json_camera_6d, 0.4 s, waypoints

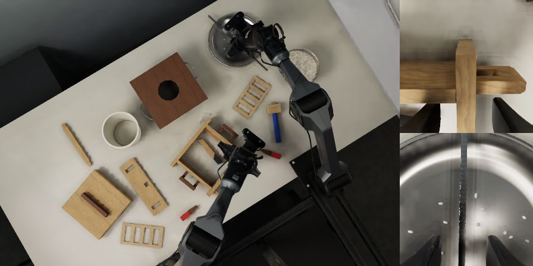R 130 -333 1341, -30 -20 93, 71 -70 8, 33. L 127 88 1278, 2 8 100, 78 63 -6, 39. Camera 1331, 0 -10 -100
{"right": {"position": [0.130, -0.333, 1.341], "rotation": [-0.639, -0.686, -0.348, 0.709, -0.701, 0.079], "gripper": 0.033}, "left": {"position": [0.127, 0.088, 1.278], "rotation": [0.631, -0.774, 0.047, 0.776, 0.628, -0.064], "gripper": 0.039}}

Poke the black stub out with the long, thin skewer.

{"right": {"position": [0.128, -0.330, 1.346], "rotation": [-0.653, -0.676, -0.342, 0.698, -0.712, 0.074], "gripper": 0.000}, "left": {"position": [0.126, 0.090, 1.283], "rotation": [0.631, -0.774, 0.047, 0.776, 0.628, -0.064], "gripper": 0.012}}
